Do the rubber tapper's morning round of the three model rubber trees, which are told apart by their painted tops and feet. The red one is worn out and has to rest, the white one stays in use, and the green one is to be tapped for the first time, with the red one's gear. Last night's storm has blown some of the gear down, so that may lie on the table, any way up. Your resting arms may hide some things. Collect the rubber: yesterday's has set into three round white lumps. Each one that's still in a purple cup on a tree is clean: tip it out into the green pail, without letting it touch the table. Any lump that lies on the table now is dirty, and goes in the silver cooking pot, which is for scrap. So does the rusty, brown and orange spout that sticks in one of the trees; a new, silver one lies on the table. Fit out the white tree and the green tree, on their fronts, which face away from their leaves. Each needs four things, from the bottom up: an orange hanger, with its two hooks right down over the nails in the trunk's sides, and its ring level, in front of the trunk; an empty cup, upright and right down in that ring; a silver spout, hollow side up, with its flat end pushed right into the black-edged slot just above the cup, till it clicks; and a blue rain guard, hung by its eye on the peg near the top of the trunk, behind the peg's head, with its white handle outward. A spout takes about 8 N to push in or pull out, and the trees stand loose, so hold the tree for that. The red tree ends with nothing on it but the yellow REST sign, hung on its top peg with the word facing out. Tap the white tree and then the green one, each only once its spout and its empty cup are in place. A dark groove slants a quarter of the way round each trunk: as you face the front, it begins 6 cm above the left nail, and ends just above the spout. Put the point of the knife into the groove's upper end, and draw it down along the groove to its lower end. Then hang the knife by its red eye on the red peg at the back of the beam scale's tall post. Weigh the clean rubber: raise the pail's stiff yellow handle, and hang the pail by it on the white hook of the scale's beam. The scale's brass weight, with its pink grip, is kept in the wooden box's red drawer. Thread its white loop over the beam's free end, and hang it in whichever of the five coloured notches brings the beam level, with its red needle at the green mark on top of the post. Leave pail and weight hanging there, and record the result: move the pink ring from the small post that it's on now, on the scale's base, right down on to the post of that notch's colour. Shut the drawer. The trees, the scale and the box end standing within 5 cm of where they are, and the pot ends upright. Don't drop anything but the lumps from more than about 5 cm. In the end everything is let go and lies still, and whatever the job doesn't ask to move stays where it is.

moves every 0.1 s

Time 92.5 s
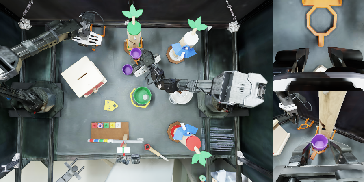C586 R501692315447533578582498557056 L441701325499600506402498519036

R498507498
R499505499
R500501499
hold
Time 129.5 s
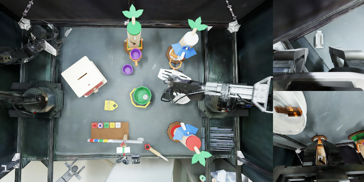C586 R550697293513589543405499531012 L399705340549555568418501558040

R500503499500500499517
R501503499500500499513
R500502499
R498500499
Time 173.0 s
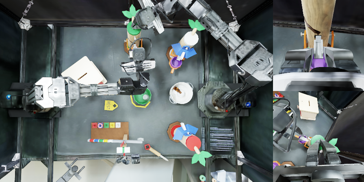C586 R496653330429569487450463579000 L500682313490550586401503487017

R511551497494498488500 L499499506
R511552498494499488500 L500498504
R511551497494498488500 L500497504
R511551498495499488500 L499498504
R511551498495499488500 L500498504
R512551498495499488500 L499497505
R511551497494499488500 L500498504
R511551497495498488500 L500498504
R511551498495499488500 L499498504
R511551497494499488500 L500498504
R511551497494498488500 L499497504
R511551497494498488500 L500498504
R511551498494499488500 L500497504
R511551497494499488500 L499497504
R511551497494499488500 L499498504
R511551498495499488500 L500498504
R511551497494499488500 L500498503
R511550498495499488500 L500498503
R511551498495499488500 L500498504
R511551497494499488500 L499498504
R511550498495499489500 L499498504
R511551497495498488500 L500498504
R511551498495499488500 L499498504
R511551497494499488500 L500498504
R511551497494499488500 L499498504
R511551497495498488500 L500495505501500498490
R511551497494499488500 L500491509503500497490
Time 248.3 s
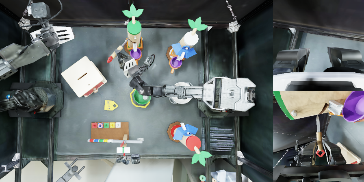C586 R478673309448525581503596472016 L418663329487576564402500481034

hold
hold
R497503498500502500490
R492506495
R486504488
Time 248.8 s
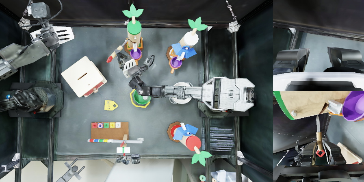C586 R477673309449525583501596472016 L418663329487576564402500481034

R481504483
R481502477501501499490
R485503477501502499490
R510504483502508499490
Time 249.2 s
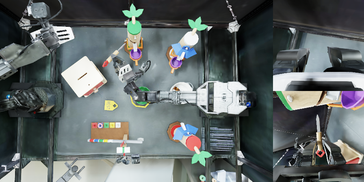C586 R474672303452524584500596473016 L418663329487576564402500481034

R534503491504514500490
R560509506506521497490
R574510517508524495490
R580511524509525493490
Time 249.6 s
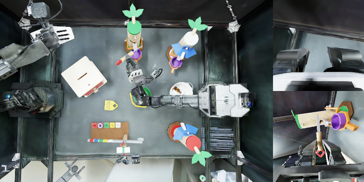C586 R494675306474518595498598480016 L418663329487576564402500481034

R583513527509526492490
R576514526509524488490
R568516523509522484490
R548513518508518484490
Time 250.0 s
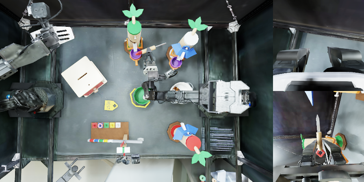C586 R518678315503509600505599491016 L418663329487576564402500481034

R532511513506515485490
R522507507503509489490
R517502504501504494490
R516502503501502496490
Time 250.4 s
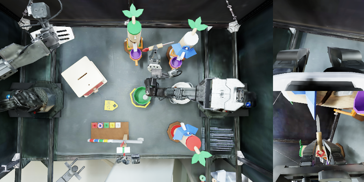C586 R526679318514504599514599494016 L418663329487576564402500481034

R516500503
R513499503
R510498502500500500490
R507500501
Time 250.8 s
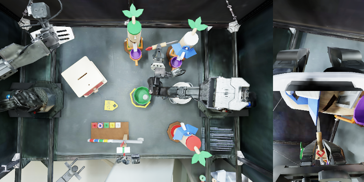C586 R530678319514503599515599495016 L418663329487576564402500481034

R503502500
R502503500
R502503500
R502504500
R502503500
R502503500
R502504500
R502503500
R502503499
R502504500
R502504500
R502503500
R502503500
R502504500
R502503500
R502503499
R502503500
R502503500
R502504500
R502503500
R501504500
R502504499
R502503500
R502503500
R502504498
R502504496499501498490
R504505495498502498490
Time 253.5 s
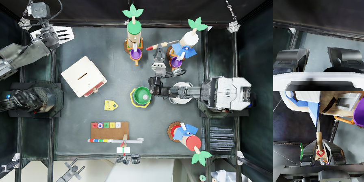C586 R530678319515504599514599494016 L418663329487576564402500481034

R506505495498503497490
R505504496499502497490
R502503496
R502502497
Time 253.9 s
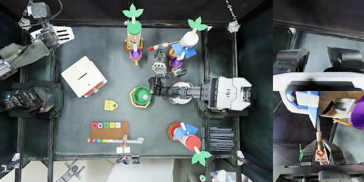C586 R532678319517505598514599492016 L418663329487576564402500481034

R501502497
R501503497
R502503498
R502503498
R501503497
R502503498
R502503498
R502503498
R502502498
R501502498
R502503498
R502503498
R502503498
R501503498
R502503498
R502503498
R502503498
R501503497
R502503498
R502503498
R501503498
R501503497
R502502496500501499490
R502502494499502500490
R502503495
R501503496
R500502497
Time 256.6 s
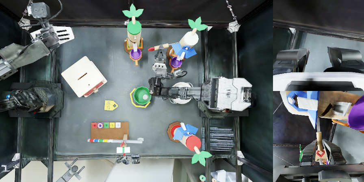C586 R532678318518506598514599491016 L418663329487576564402500481034

R499502497
R500502497
R499502497
R499502497
R499502497
R499502497
R500502498
R500502498
R500502498
R499501498
R500502498
R499502498
R500502498
R499502498
R499502498
R500502498
R500502499
R500502498
R500502498
R499502498
R500502499
R499502498
R500502497500498499490
R500503496501497499490
R500503494501496499490
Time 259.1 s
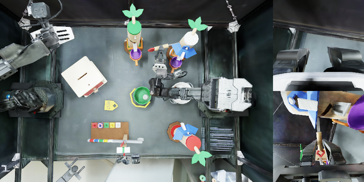C586 R532678317517505598514599492016 L418663329487576564402500481034

R500502493501494499490
R500503492501493500490
R500504491501493500490
R500503490501493500490
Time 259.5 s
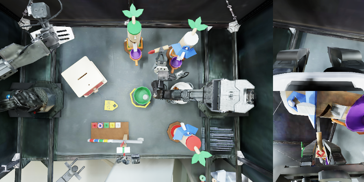C586 R532679315510504599513599495016 L418663329487576564402500481034

R499503490500493501490
R500503490499493501490
R501503490499493501490
R502502491499493501490
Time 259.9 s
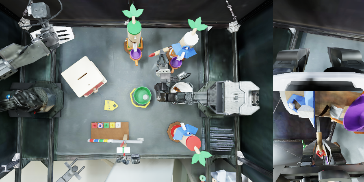C586 R532678312502505600510599495016 L418663329487576564402500481034

R502503491499493501490
R503503491498493501490
R503503491498493501490
R502503492499494501490
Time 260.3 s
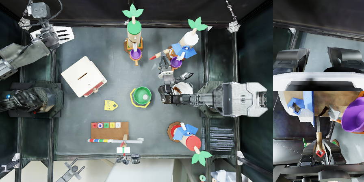C586 R533678310494506600507600494016 L418663329487576564402500481034

R502503493499496500490
R501503495
R501503497
R501504498
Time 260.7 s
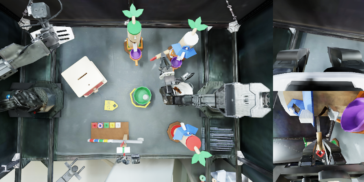C586 R533678309491507599506600493016 L418663329487576564402500481034

R501503498
R501504498
R501504498
R501503498
R501503498
R500503498
R501504498
R501504498
R501503498
R501503498
R501503498
R501503498
R501504498
R501503498
R501503498
R501504498
R501504498
R501504498
R501503498
R501503498
R501503498
R501503499
R501504497500498499490
R502504496500497499490
R502504494500496500490
R502505493499495500490
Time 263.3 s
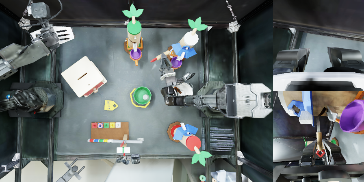C586 R533678308488507599506600494016 L418663329487576564402500481034

R503504492499494501490
R504504492499494501490
R504504492499494501490
R504504493498494500490
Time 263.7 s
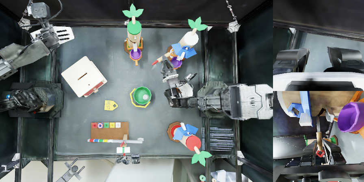C586 R534678305480508598503600493016 L418663329487576564402500481034

R504504493498494500490
R505504493498494501490
R505504493499494500490
R505504494498494500490
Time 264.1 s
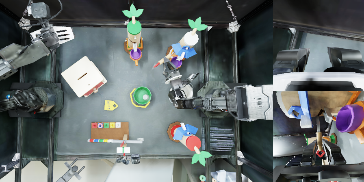C586 R535678303473509596501600491016 L418663329487576564402500481034

R506504494498495500490
R505504494498495500490
R504504495499495500490
R503503496499496500490
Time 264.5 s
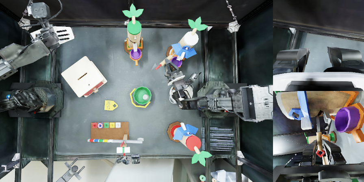C586 R537678301467510594499599489016 L418663329487576564402500481034

R503503498
R502504498
R501505499
R502505499
R502505499
R502505499
R501505500
R502504500
R501505500
R501504500
R501504500
R501504500
R501504500
R501504500
R501504500
R501505500
R501505500
R501504500
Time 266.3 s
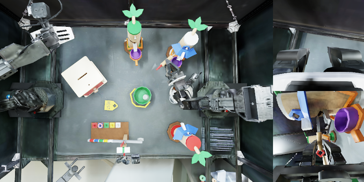C586 R537678301466511593499599488016 L418663329487576564402500481034

R500504500
R501503500
R501503500
R500504500
R500503500
R501504500
R501504500
R502504499500499499490
R502503497499497500490
R503502495499496501490
R504501494498495501490
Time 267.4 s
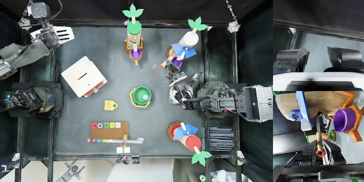C586 R538678300463511592498599487016 L418663329487576564402500481034

R504501494498494502490
R505501495498494501490
R506502495498494501490
R506502495498494501490
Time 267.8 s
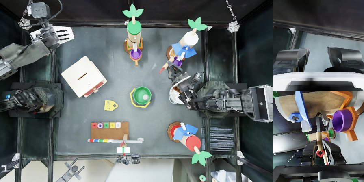C586 R540678298456513589497599484016 L418663329487576564402500481034

R506502495498494501490
R507503496498495500490
R508502498498495500490
R509503498498495500490
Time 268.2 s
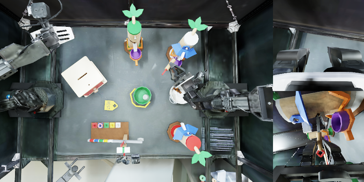C586 R541678296449514585496598482016 L418663329487576564402500481034

R508502498498496501490
R507502499498497501490
R504502499
R503502501
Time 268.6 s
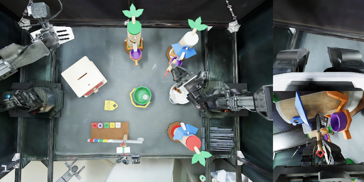C586 R543678295445514583495598479016 L418663329487576564402500481034

R503502502
R502503502
R503503502
R502503502
R503503502
R502503502
R502503502
R502503502
R503503502
R502503502
R502503502
R502503502
R502503502
R502503502
R502503502
R502503502
R502503502
R502503502
R502503502
R502503502
R502503502
R502502502
R502503502
R502502503
R502502503
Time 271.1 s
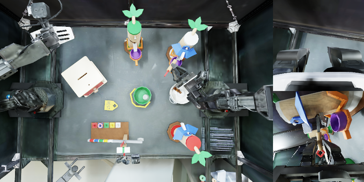C586 R543678295445514582494598479016 L418663329487576564402500481034

R502502503
R502502502
R502502502
R501502501
R502503502
R502503502
R502503502
R502503502
R502503502
R502503502
R502502502
R502503502
R502503502
R502503502
R502503502
R502503502
R502503502
R502503502
R502502502
R502503502
R502503502
R502503502
R502503502
R502503502
R502503502
R498503499502503497490
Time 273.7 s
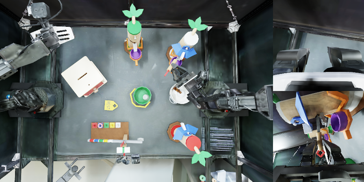C586 R543678295446514583494598479016 L418663329487576564402500481034

R494503496504504497490
R490501490504502498490
R489500486
R488499483
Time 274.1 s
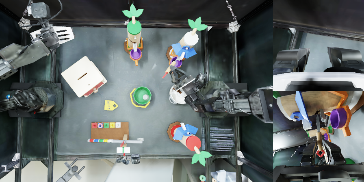C586 R541678292448513584495598482016 L418663329487576564402500481034

R487500482
R482499490500502498490
R475499497500502497490
R459498507499503497490
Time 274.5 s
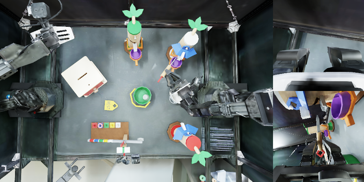C586 R534677288448514584497598482016 L418663329487576564402500481034

R445498515499504497490
R434497518499505497490
R429498518499506497490
R428497517499505498490
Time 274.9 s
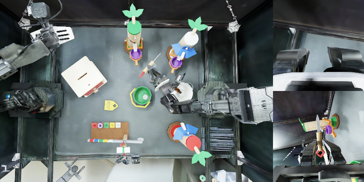C586 R512676293454516587500598482016 L418663329487576564402500481034

R430496516499505499490
R432496517499505500490
R434495518499505501490
R437494520499504501490
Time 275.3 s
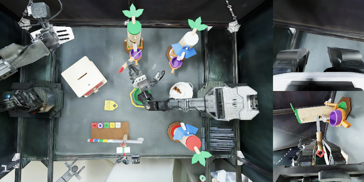C586 R489675298458518589501598481016 L418663329487576564402500481034

R439493524499504501490
R448492527499504500490
R455492530499504500490
R468492531499504500490
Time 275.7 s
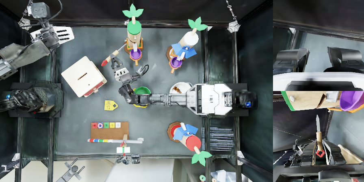C586 R471674306463520591503598480016 L418663329487576564402500481034

R477491531500505500490
R490488524500503501490
R499486518
R505487513
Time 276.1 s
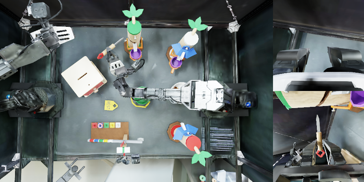C586 R469675313466521592504598479016 L418663329487576564402500481034

R508485513
R509486512
R508486512501501503490
R505486508501501503490
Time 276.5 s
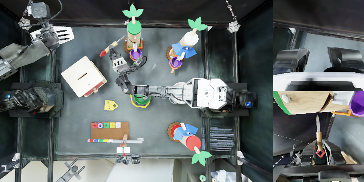C586 R472675316467521592504598479016 L418663329487576564402500481034

R502486505
R500484504501500503490
R500485504501500503490
R500485504501500503490
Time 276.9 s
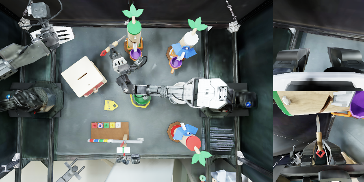C586 R472675316467521592505598479016 L418663329487576564402500481034

R500484504501500503490
R500485504
R499484503501500503490
R500486504
R500486504500500503490
R500486504
R500485504501500503490
R500485503501501503490
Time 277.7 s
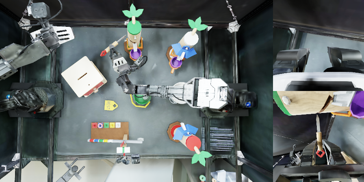C586 R472675316466521592505598479016 L418663329487576564402500481034

R500486503501501503490
R500485503501500503490
R499486503
R499486504500500503490
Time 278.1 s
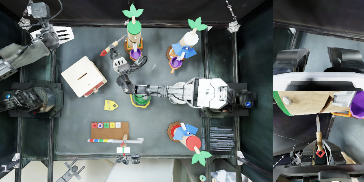C586 R472675316466521592505598480016 L418663329487576564402500481034

R500486504500501503490
R500485503500501503490
R500485504501501503490
R499484504501500503490
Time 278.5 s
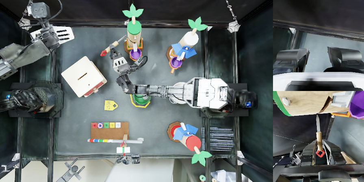C586 R472675316467521592505598479016 L418663329487576564402500481034

R499485503
R499485504
R499485504501500503490
R499485503
R500486501502501503490
R499487498503501502490
R502488500502502502490
R504491501501503501490
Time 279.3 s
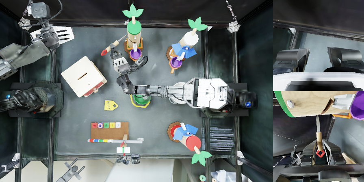C586 R473674317469519593504598481016 L418663329487576564402500481034

R503492502
R500492501
R499492501
R499492501
R498491501
R498491501
R498491501
R499492501
R498491501
R498491501
R498491501
R498492501
R498491501
R498492501
R498492501
R498492501
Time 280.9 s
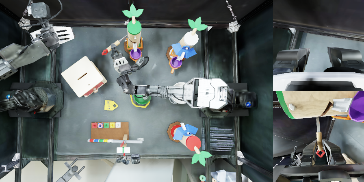C586 R474674317470520593504598481016 L418663329487576564402500481034

R498492501
R498491501
R498491501
R498492501
R498491501
R498492501
R498491501
R498491501
R498492501
R500490501500499502490
R501487501500499503490
R501487501499498503490
R502491500499497503490
R503491499499496503490
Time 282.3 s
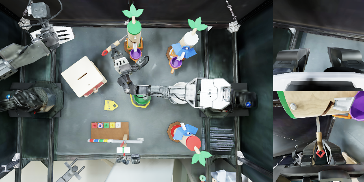C586 R474673316467520592503598479016 L418663329487576564402500481034

R503491499498496503490
R504491499498496502490
R504492498497495502490
R504493498498495503490
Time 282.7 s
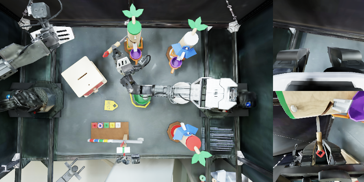C586 R475673314461523589503597476016 L418663329487576564402500481034

R505493498499496503490
R505494498499496502490
R504493497499496502490
R505494498499496502490
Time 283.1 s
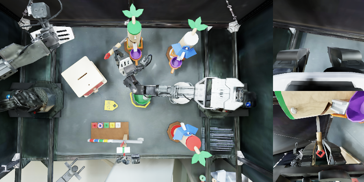C586 R476673312456524587504597475016 L418663329487576564402500481034

R505495499499497503490
R503496500
R502494502
R502495504
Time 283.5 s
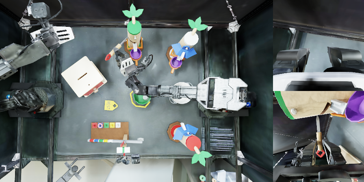C586 R476673312454524585503597474016 L418663329487576564402500481034

R502495503
R502495503
R502495503
R502495503
R502495503
R502496503
R501495503
R502496502
R502497503
R502496503
R502497503
R501496503
R502497503
R501497503
R502496503
R502497503
R502497503
R501496503
R502497503
R502497503
R501497503
R501497503
R501500503500501499490
R502504505499501498490
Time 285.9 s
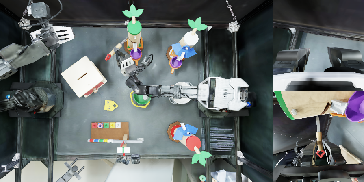C586 R477673312454524585503596474016 L418663329487576564402500481034

R501503505
R501501503
hold
hold
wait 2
